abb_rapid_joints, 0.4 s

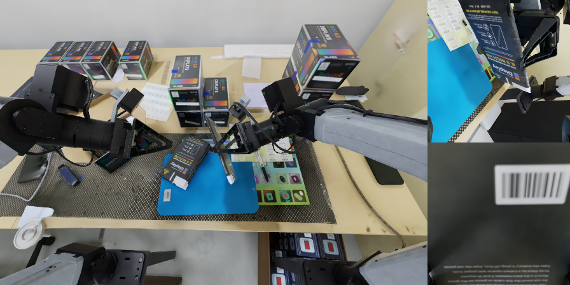R joints 27 103 71 -28 -67 12, 276 5 175, -24 91 -35, 43 -22 -88, 92. L joints -6 72 64 -57 57 1, 246 144 244, 15 -86 -50, -41 -51 76, 97. Camera 61 11 560, 52 4 -85, 4 -100 -2
T_ROB_R: MoveAbsJ [27.0,102.8,70.8,-27.7,-66.5,11.7], vmax, fine, tool0;
T_ROB_R: g_MoveTo 92.4;
T_ROB_L: MoveAbsJ [-5.6,72.3,64.2,-57.2,57.1,0.8], vmax, fine, tool0;
T_ROB_L: g_MoveTo 97.4;

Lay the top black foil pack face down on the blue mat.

T_ROB_R: MoveAbsJ [31.0,107.2,79.6,-56.0,-52.3,-18.0], vmax, fine, tool0;
T_ROB_R: g_MoveTo 88.3;
T_ROB_L: MoveAbsJ [-2.0,69.7,71.7,-73.1,40.4,18.0], vmax, fine, tool0;
T_ROB_L: g_MoveTo 98.2;
